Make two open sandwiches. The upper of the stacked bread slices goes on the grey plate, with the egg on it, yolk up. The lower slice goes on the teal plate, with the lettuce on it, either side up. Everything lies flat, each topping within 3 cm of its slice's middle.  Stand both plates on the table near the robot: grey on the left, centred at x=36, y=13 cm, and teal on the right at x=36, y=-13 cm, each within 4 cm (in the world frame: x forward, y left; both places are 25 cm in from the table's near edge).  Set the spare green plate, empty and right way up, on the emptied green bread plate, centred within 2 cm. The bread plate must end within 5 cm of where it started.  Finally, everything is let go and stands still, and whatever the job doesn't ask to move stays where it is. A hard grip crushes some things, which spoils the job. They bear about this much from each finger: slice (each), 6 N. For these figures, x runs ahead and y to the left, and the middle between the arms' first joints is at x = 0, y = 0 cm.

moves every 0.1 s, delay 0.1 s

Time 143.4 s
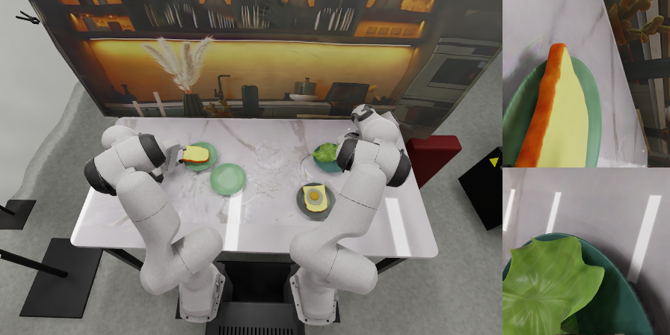C558 R604788453439579497577561521005e588681366 L409778442575544550536410525077e407660354

hold
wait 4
L499500500500500500460
L500500500500500500460
L500500500500500500460
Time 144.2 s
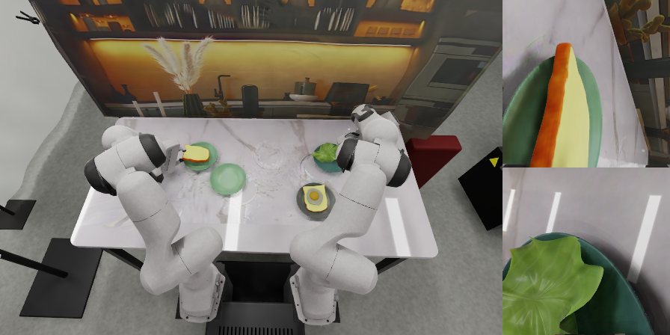C558 R605788453439579497577561521005e588681366 L409778442575544550536410525050e407660354

L500500501500500500475
hold
hold
hold
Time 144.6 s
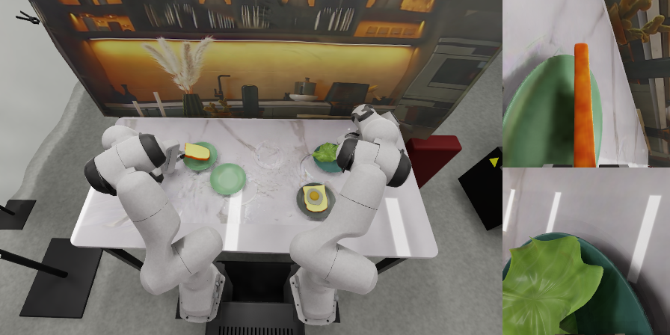C558 R605788452439579497577561521005e588681366 L409778442575544550536410525014e407660354

hold
R500491500
R500482500
R500478500
R500474500
R500475499
R499477498
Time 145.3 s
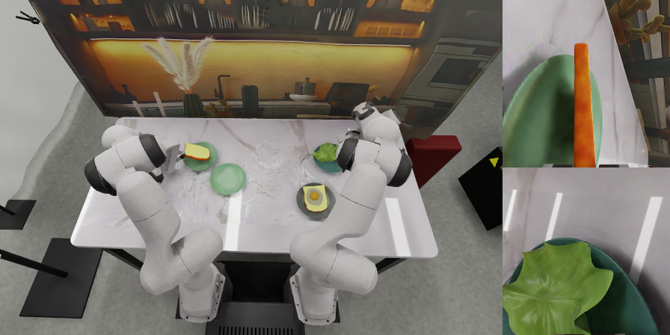C558 R605784453438579497576561522005e588679365 L409778442575544550536410525014e407660354

R499481497
R499483496
R499484495
R499485494
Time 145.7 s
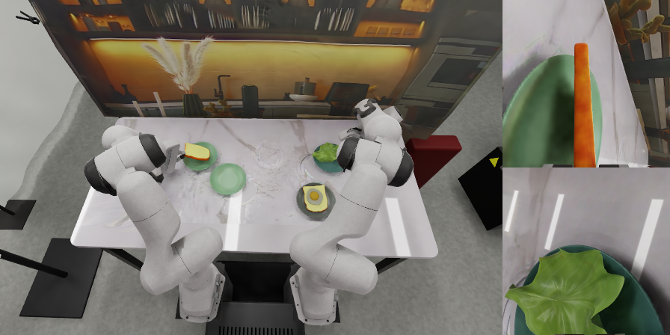C558 R605780454438578498576561523005e588677364 L409778442575544550536410525014e407660354

R499484494
R498487494
R498490494
R498492493
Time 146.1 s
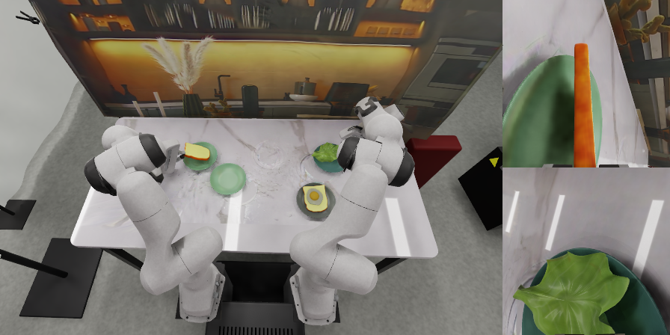C558 R605777454438578498576561523005e588676364 L409778442575544550536410525014e407660354

R498494493
R498494493
R498494493
R498494494
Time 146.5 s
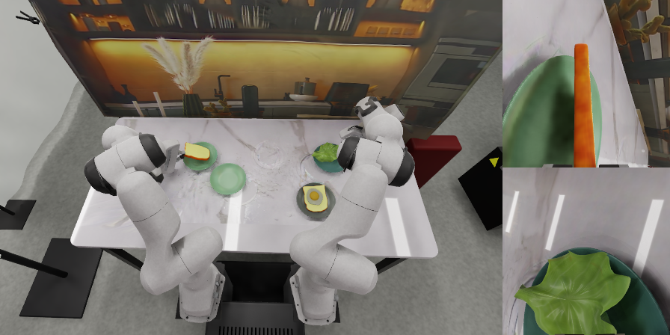C558 R605777454438578498576561522005e587675364 L409778442575544550536410525014e407660354

R498495496
R499497497
hold
hold
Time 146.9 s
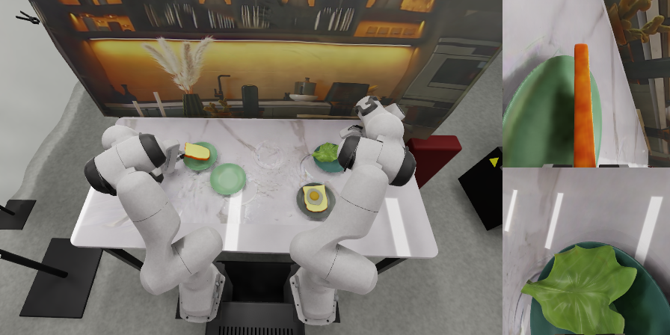C558 R605775452438579497577561521005e587673363 L409778442575544550536410525014e407660354

R500503501
R500502502
R500502503
R500502503
R501502503
R501502503
R501502503
R509498495501501500513 L503496502502500496500
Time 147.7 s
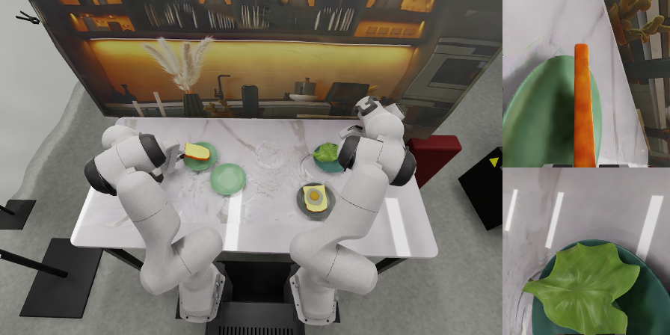C558 R604775452438579497576561521005e587673362 L409778442575544550536410525014e407660354

R517493487501500500513 L507492504505500493500
R523490480501500500506 L511486507507500490500
R525487476 L511484509508499488500
R519487478 L507486508508498489500
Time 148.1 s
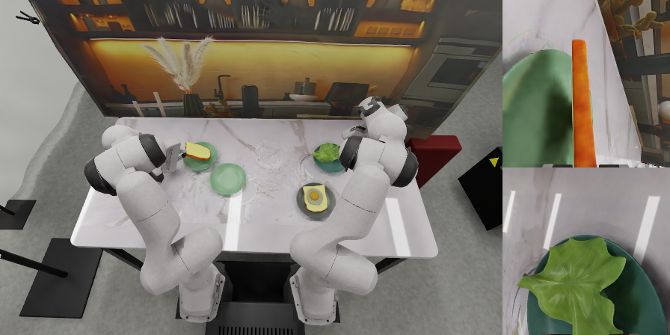C558 R608774450439579498577560520019e588672361 L412775443577540550533408522014e407660354

R512489481 L506487508507498491500
R506491484 L505488508507498493500
R503492486 L505488508506498494500
R502493487 L505488508506497494500
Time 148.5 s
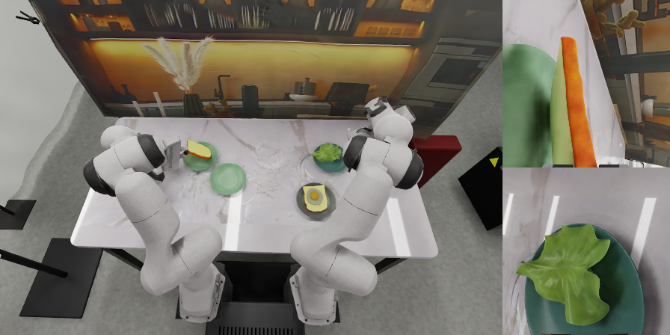C558 R613773447439580499578560520018e590670359 L415772444580533550527406519014e407660353

R502493488 L504489507505497495500
R502494489 L503489506505497495500
R502494489 L503489505505498495500
R501495490 L503488505505498495500
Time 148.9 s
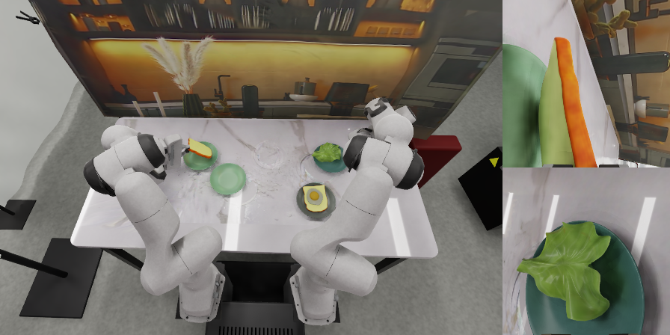C558 R613772446440580499578559520018e590669359 L417770446581530551525405518014e407660354

R501495490 L502489504505498496500
R501495491 L500491503504497496500
R501495492 L499492502504497497500
R500496495 L498493501504497497500
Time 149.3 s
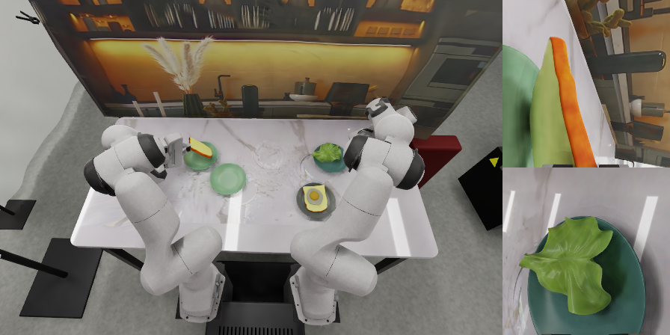C558 R614772445439579498577560521018e590669358 L418769447581528551523404516014e407660354

R499498498 L498493500503497497500
L498493500503497497500
L498495499503498498500
L499497498503499499500
